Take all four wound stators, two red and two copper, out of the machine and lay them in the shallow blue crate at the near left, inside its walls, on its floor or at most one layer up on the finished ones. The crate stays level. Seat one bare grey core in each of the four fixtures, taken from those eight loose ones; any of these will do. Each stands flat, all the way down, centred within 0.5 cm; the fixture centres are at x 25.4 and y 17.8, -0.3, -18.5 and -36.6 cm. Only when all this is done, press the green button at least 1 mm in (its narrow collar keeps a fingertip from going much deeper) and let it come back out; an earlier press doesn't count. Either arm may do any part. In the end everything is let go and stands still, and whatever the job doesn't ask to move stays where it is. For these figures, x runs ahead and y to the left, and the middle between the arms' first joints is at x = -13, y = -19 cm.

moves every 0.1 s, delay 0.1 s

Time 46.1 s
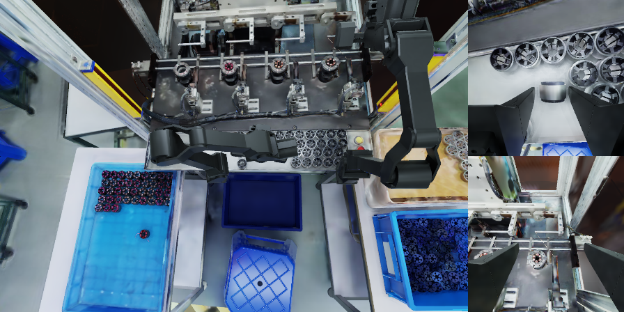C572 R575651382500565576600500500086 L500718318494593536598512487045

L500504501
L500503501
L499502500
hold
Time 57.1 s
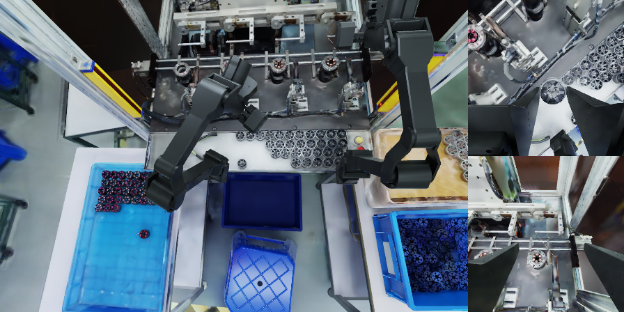C572 R575651382500565576600500500086 L486673340517592535581507441032

L479473509503485499490
L492489503501494500490
L498498501
hold
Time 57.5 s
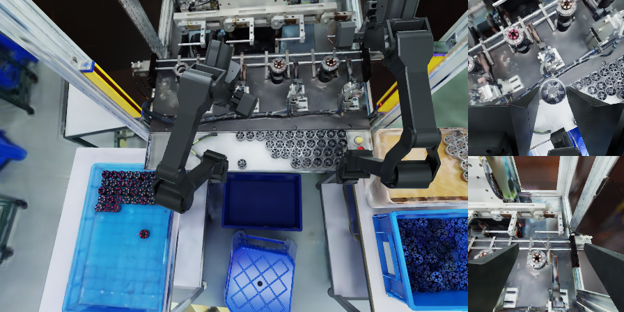C572 R575651382500565576600500500086 L480666342513591540588508453032

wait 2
L499500503500498500490
L496500513499494500490
L489501528497488500490
L481503541495482499490
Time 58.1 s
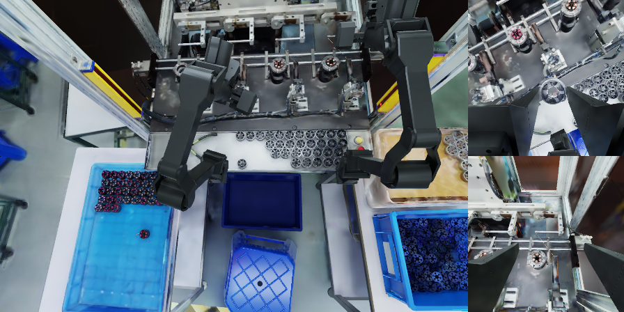C572 R575651382500565576600500500086 L479667348510591539591507460032

L472507551494478499490
L462513556494475499490
L451519557493474499490
L442524553493474498490
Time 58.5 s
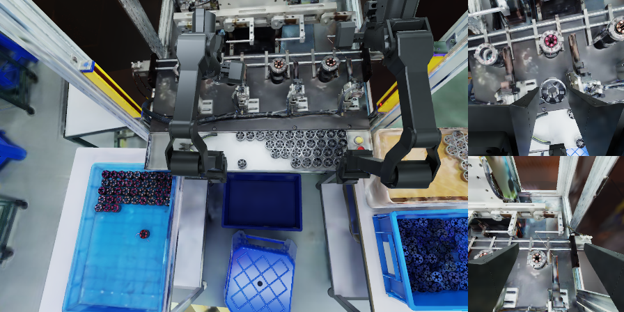C572 R575651382500565576600500500086 L464672369499595532600504492032

L436528546494474497490
L436530536495476497490
L442529526495480498490
L454524517496485498490
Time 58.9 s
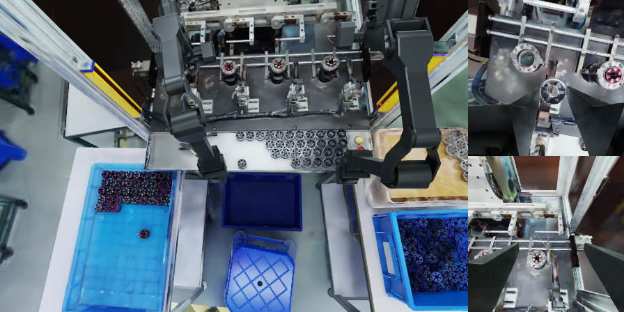C572 R575651382500565576600500500086 L439684384493597522597501524032

L471515509498490499490
L489506504500496500490
L499501501
L500499500
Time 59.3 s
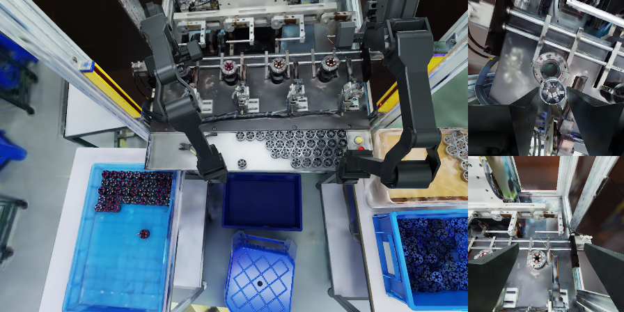C572 R575651382500565576600500500086 L432688386492598520595501532032

hold
hold
hold
hold
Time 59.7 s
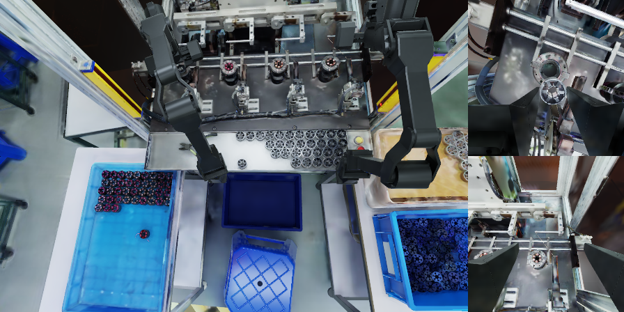C572 R575651382500565576600500500086 L432688386492598520595501532032

L498502505
L496504511
L495504513
L494504513
L496502508
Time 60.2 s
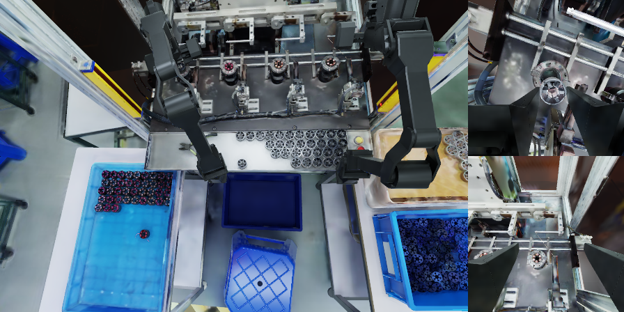C572 R575651382500565576600500500086 L430690390492598520595501533032

L497504505
L497505506
L498507504
L500507501
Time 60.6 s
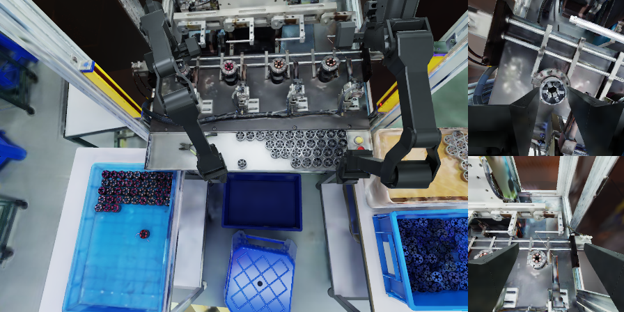C572 R575651382500565576600500500086 L429692392492598520594501533032

L500507500
L499506500
L499506500
L500507500
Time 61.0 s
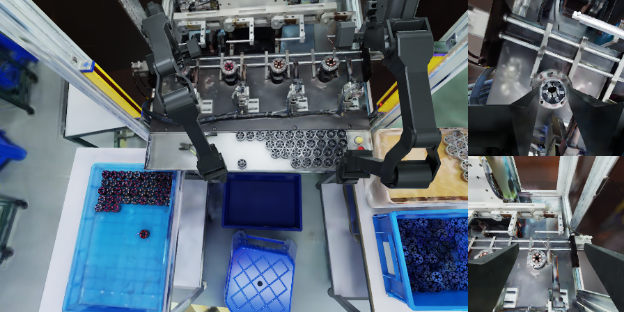C572 R575651382500565576600500500086 L429694392492598520594501533032

L500506500
L500505500
L500504500499500500514
L500502500499500500513
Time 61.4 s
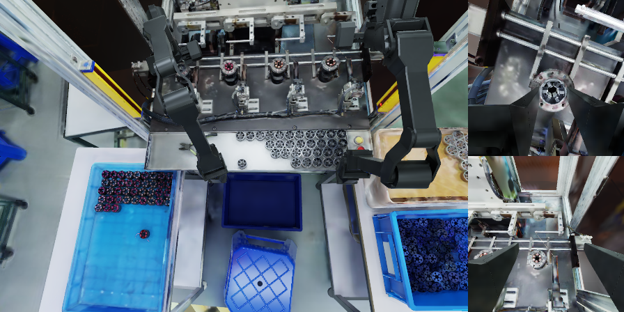C572 R575651382500565576600500500086 L429696392492598520594501533032

L500501500500500500512
hold
L500502499
hold
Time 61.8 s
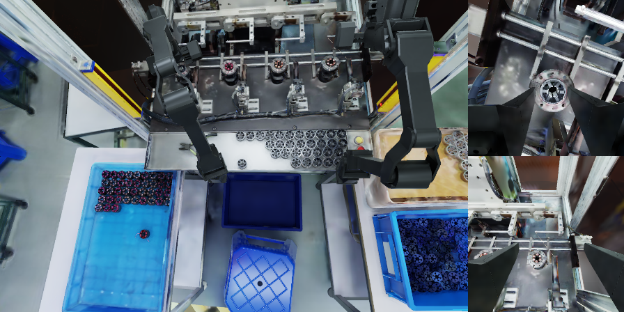C572 R575651382500565576600500500086 L429696392492598521594501533043

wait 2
L500495500
L500489500
L500484500
L500484500
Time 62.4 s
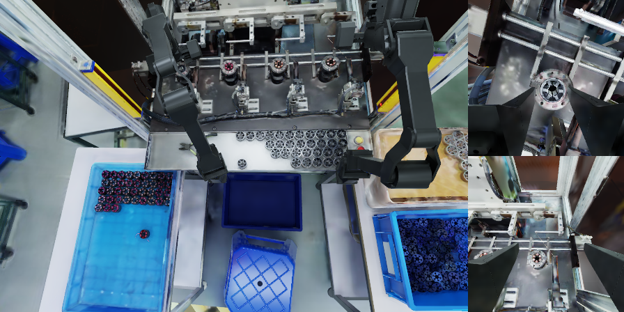C572 R575651382500565576600500500086 L429693392492598520595501533043

L500483500
L500485500
L500491500
L500496501
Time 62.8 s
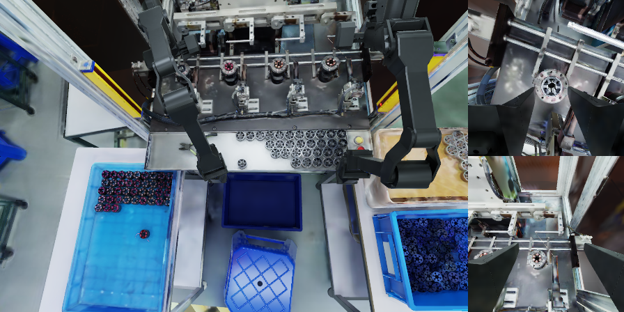C572 R575651382500565576600500500086 L429688392492598520595501533043

hold
hold
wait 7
L511500502500503500500
L538500506502510500500
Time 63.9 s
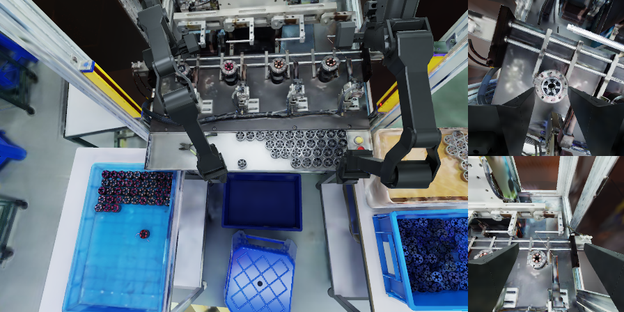C572 R575651382500565576600500500086 L430688393492598520595501532043

L570500508504519501500
L591500503505525501500
L594500496505526500500
L580501489504523500500
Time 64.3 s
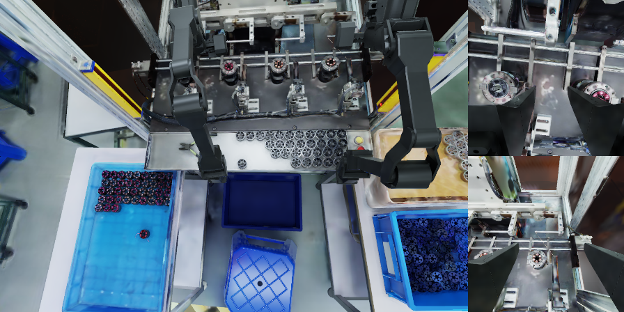C572 R575651382500565576600500500086 L462688394499596528600501501043

L551501490503515500500
L521501495501506500500
L503500499
hold
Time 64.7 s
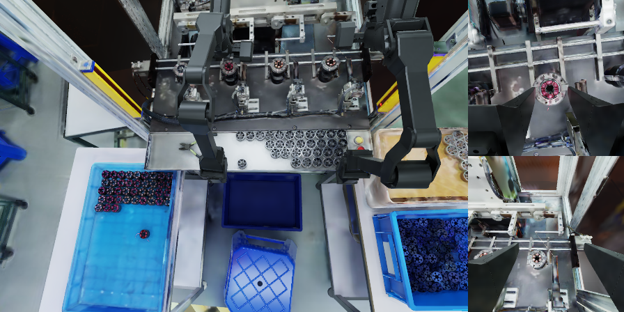C572 R575651382500565576600500500086 L475688392503595530599501488043

hold
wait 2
L499507500
L499512500
L498515500
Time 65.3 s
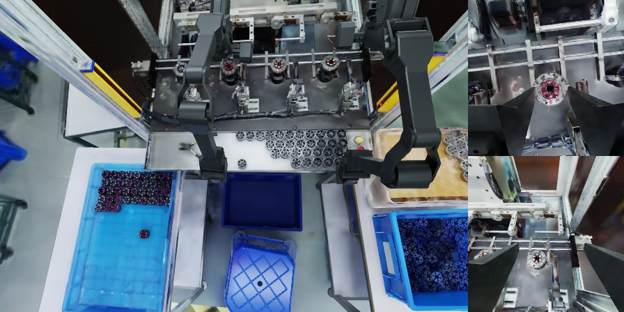C572 R575651382500565576600500500086 L475690392503595530599501488043

L498513501
L499512500
L500510500
L500508500
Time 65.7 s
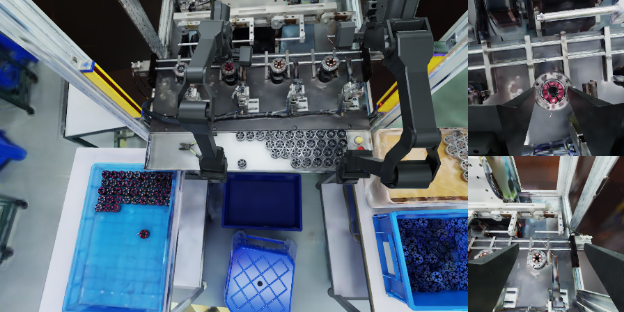C572 R575651382500565576600500500086 L475695392503595530599501488043

L500506500
L500503500500500500460
L500502500500500500460
L500502500500500500471
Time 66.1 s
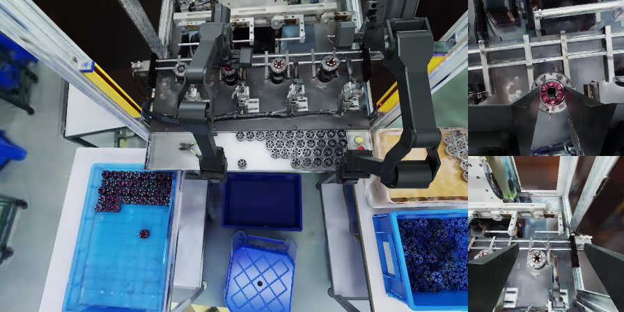C572 R575651382500565576600500500086 L475695392503595531599501488028

L500502499499500500473
L500502499499500500473
L499502500499500500473
L500497499
L500491500
L500487500
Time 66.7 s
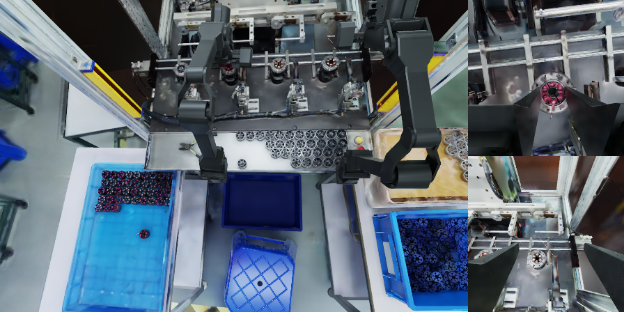C572 R575651382500565576600500500086 L475695392503596529599500488028

L500483501
L500483500
L500482501
L500486501
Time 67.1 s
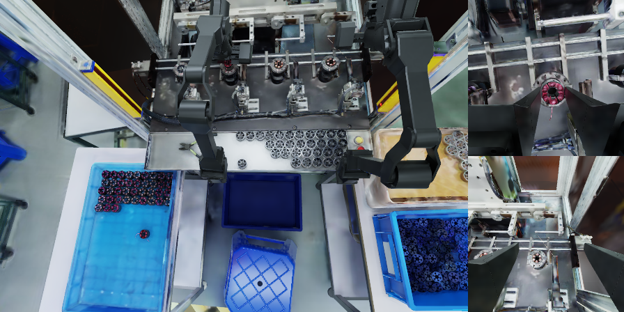C572 R575651382500565576600500500086 L475689392503596529599500488028

L500492501
L500497501
L500497501
L500498500
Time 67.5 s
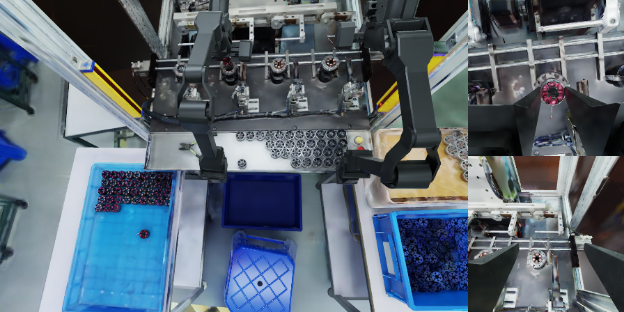C572 R575651382500565576600500500086 L475688392503596529599500488028

hold
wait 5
L496499499
L487495497501497500490
L473489493503492500490
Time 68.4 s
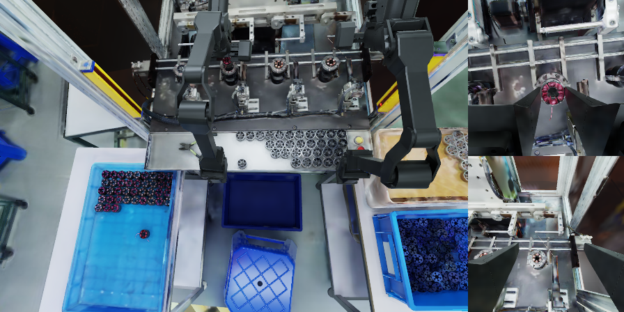C572 R575651382500565576600500500086 L473687392503595530599501490028

L460484487504488500490
L450480481504485500490
L442478473505482500490
L439477464506480501490
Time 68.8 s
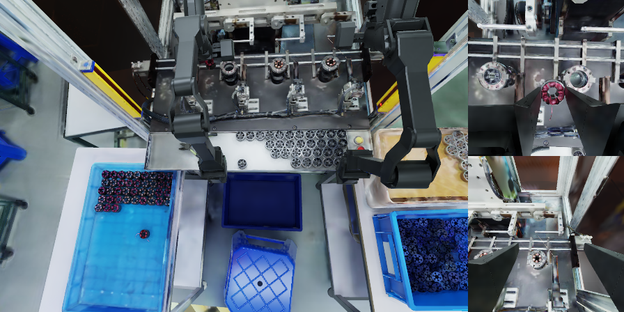C572 R575651382500565576600500500086 L454679384496593536599501510028

L439477455506478501490
L441478447506476502490
L447480440507475503490
L455482435507474504490
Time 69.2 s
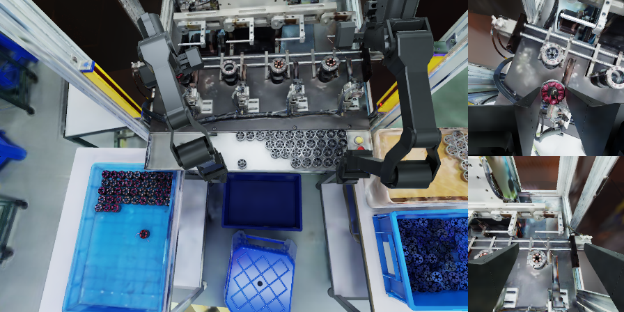C572 R575651382500565576600500500086 L430669364480589540591501542028

L463485432506474504490
L472488431505474504490
L482492433505474505490
L490495438505475505490
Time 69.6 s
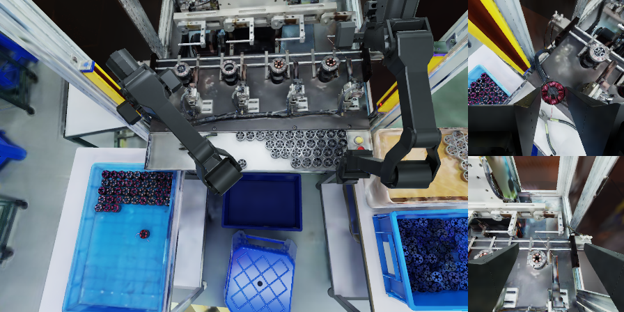C572 R575651382500565576600500500086 L419664337460584536569502572028

L497497443504477505490
L502500450503479505490
L506502457503481505490
L507502465502484505490
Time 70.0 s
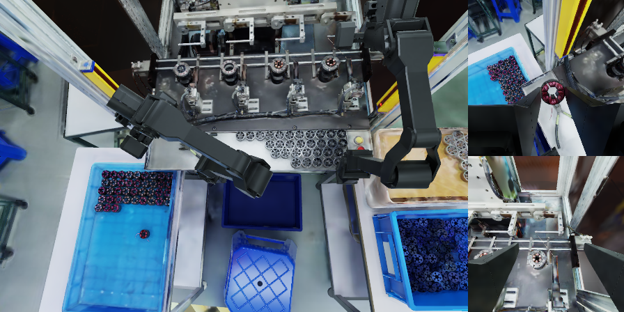C572 R575651382500565576600500500086 L419663316444579526544502590028

L507502473501487504490
L506502482501490503490
L503502489500494501490
L501501496
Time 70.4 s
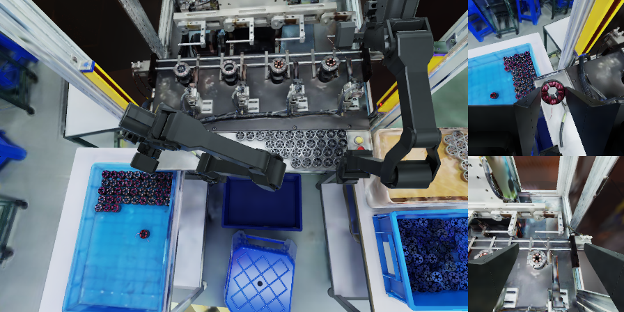C572 R575651382500565576600500500086 L422664308438576519531502595028

hold
hold
hold
hold
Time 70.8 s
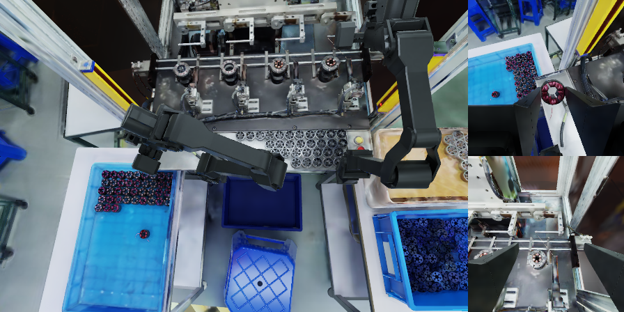C572 R575651382500565576600500500086 L422664308437576519531502595028

L498500499
L490502499500498499490
L480505499500496498490
L470509498499494497490
L461514494499492495490
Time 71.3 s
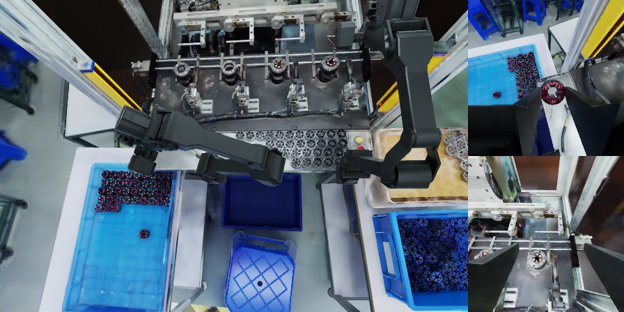C572 R575651382500565576600500500086 L415665307438577515526502597028

L454519490499490494490
L449526485499488494490
L448534480500488493490
L448541473500487493490
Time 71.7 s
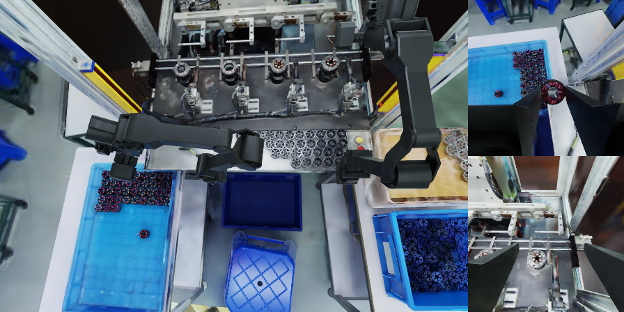C572 R575651382500565576600500500086 L395676301445583504510502599028

L451548466500486492490
L457555462500486492490
L465560458500486492490
L473564456501486492490
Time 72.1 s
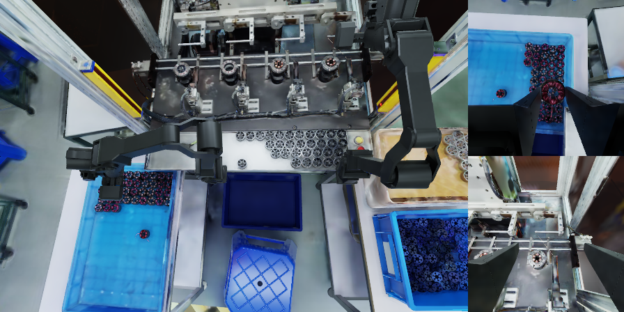C572 R575651382500565576600500500086 L378698286455589495491501600028

L481565456501486493490
L490565457502487493490
L498561461502488494490
L504556466502490494490
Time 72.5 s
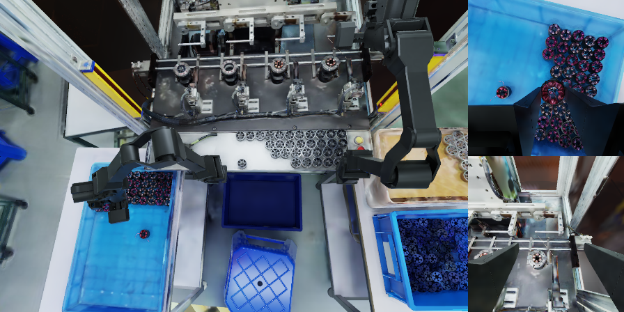C572 R575651382500565576600500500086 L375724269466593489473501596028

L507549472501491495490
L509540478501493496490
L507529485501495498490
L505517492501497498490
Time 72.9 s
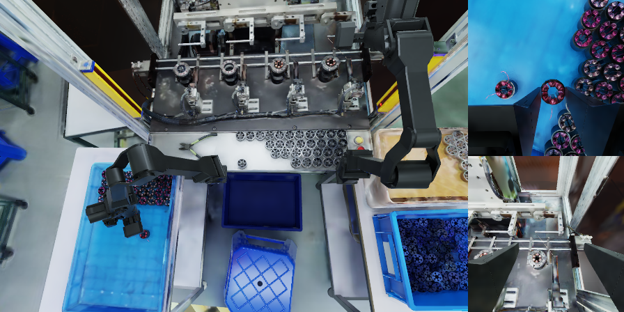C572 R575651382500565576600500500086 L378740260472595488463501593028

L501507497
hold
hold
hold
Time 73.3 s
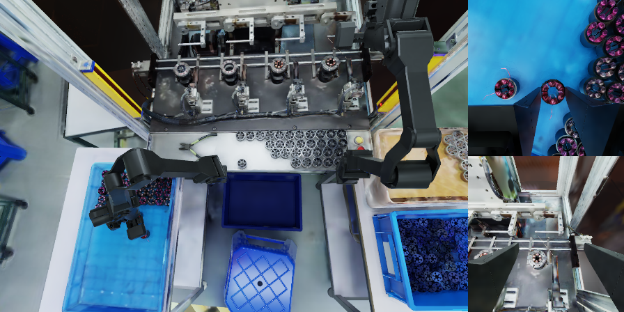C572 R575651382500565576600500500086 L378742259473596488462501592028

hold
L500504500
L500507500
L500507500
L500506500
L500506500
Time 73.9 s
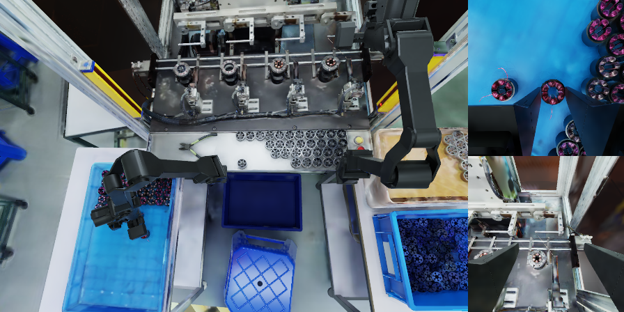C572 R575651382500565576600500500086 L378745259473596488462501592028

L500504500
L501504501
L501504501
L500503500500500500517
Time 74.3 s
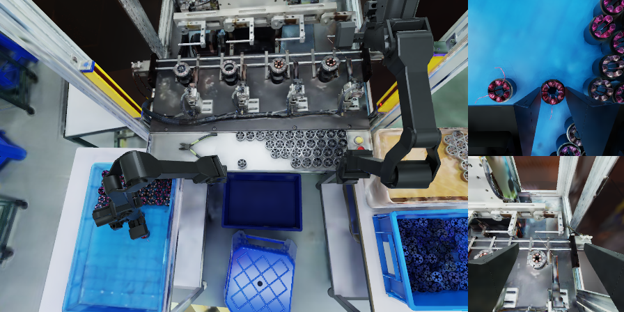C572 R575651382500565576600500500086 L379746260473596488462501592028

L500501500500500500517
L500500500500500501516
hold
hold
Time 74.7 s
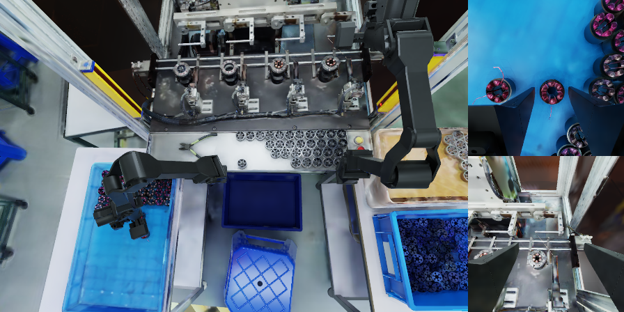C572 R575651382500565576600500500086 L379747260472595488462501592043

hold
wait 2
L500494500
L500488500
L500485500
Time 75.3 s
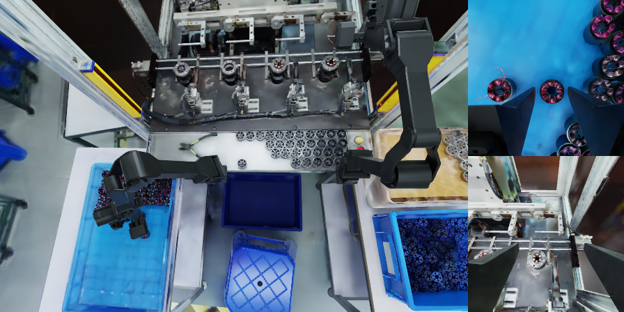C572 R575651382500565576600500500086 L379744260472595488462501592043

L500489500
L500495500
hold
hold
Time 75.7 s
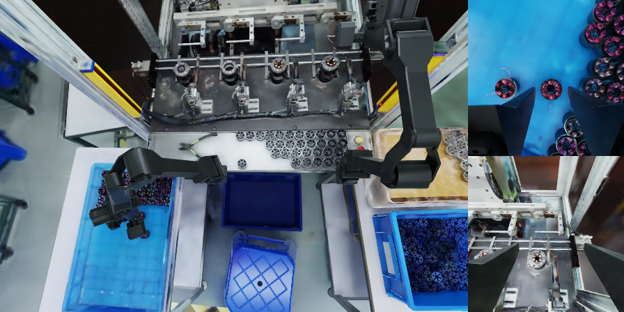C572 R575651382500565576600500500086 L378742259472595488462501592043

hold
L499498503500501500500
L497491512499505500500
L495481525499510500500
L496472538499515499500
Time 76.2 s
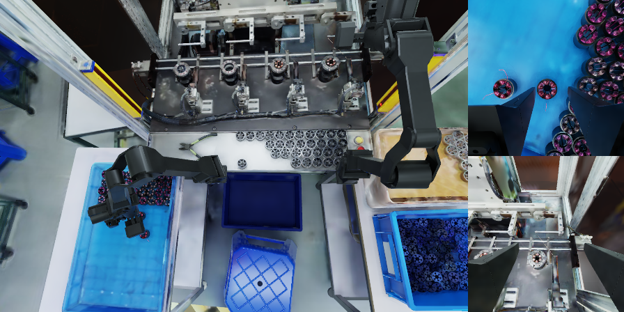C572 R575651382500565576600500500086 L377738264471595489468501595043

L499464551499519499500
L504457560498523499500
L513453566498526500500
L525451569498529500500
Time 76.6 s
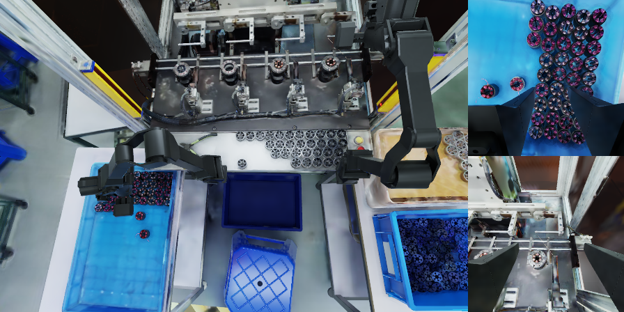C572 R575651382500565576600500500086 L378721286470595496498503600043

L536451569497531500500
L548452564497532500500
L558454557497533500500
L567459546497533500500
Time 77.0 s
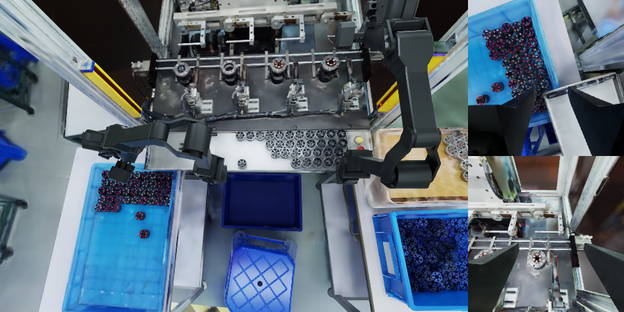C572 R575651382500565576600500500086 L395701312470595507542507591043

L571464534497533501500
L572471521498531501500
L569477509498530501500
L564483500498528501500
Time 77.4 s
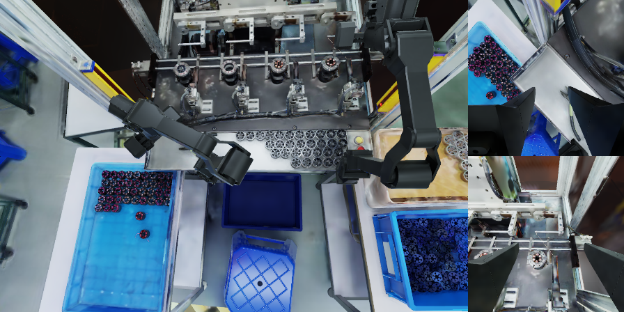C572 R575651382500565576600500500086 L423688322474595517577510564043

L555488493498525501500
L546492488498521501500
L536495487499517501500
L525498489499513501500
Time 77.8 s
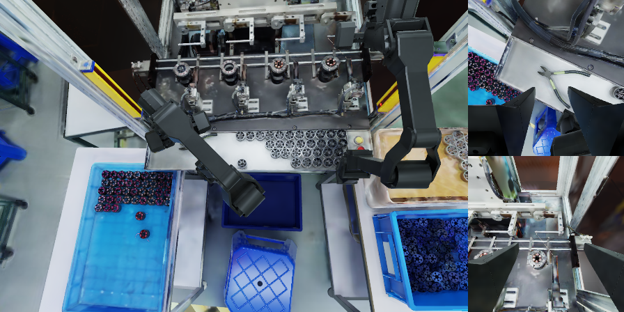C572 R575651382500565576600500500086 L442684319479595522592512537043

L514500493500508500500
L505500497500503500500
hold
hold
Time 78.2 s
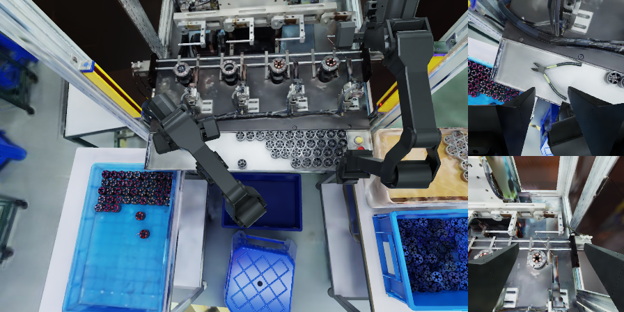C572 R575651382500565576600500500086 L446683317479594525594513530043

hold
hold
L502501502500502500500
L505502507500508499500
L509503513500515498500
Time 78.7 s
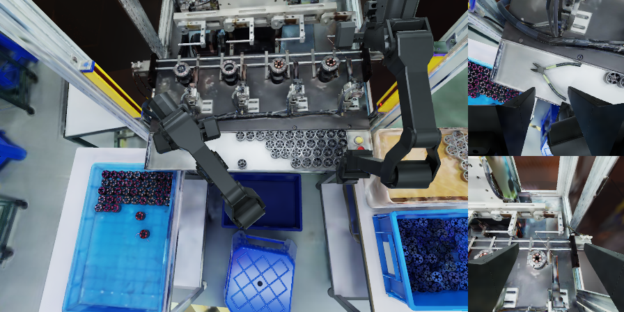C572 R575651382500565576600500500086 L446683318480594526595513527043

L514504519500522498500
L522506523500528497500
L529507524499533497500
L534507523499536497500
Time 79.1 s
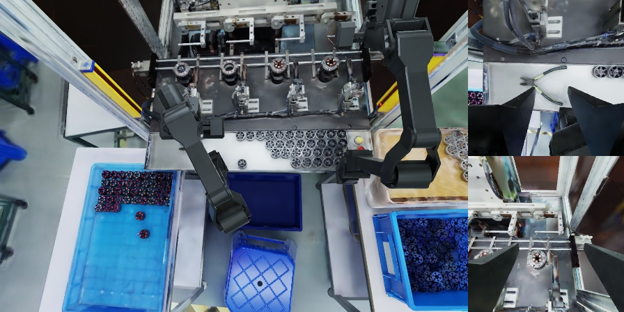C572 R575651382500565576600500500086 L454685326494595530599509490043

L539507520500537496500
L543508515500537496500
L544509510499537496500
L543508504499535497500
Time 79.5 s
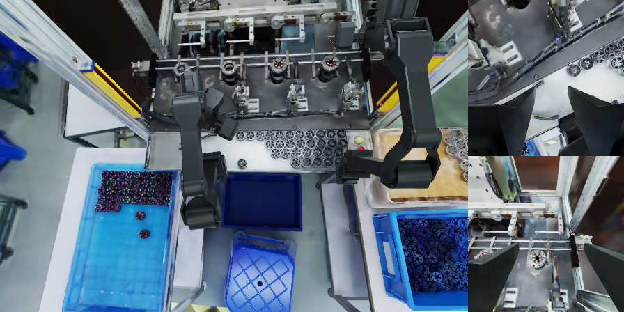C572 R575651382500565576600500500086 L470689333515596525582503442043

L539507500499531497500
L533506496499525497500
L525505496499519498500
L515503497500512499500
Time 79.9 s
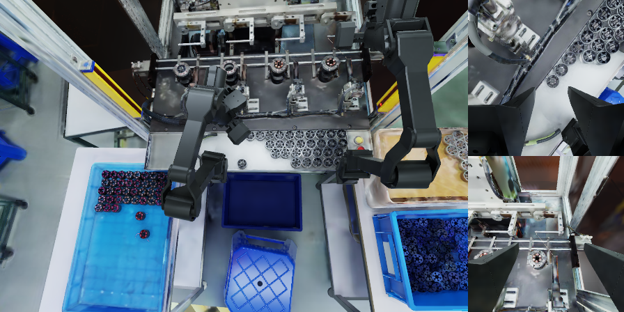C572 R575651382500565576600500500086 L483691332527595516555499417043

L506501499500505500500
hold
hold
hold
